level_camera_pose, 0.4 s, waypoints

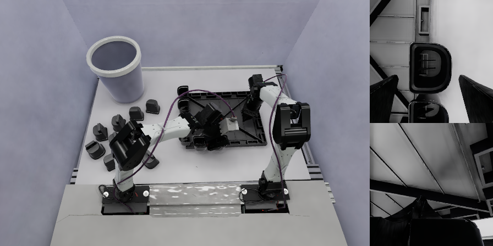R 304 903 534, -2 99 14, 89 8 -45, 0. L 149 850 395, 69 72 6, 7 1 -100, 85. Camera 960, 0 87 49, 100 1 0
R576726383498599514589508455000 L537712349569572506507501400085

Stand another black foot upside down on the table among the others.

L540711348572569503504500400086
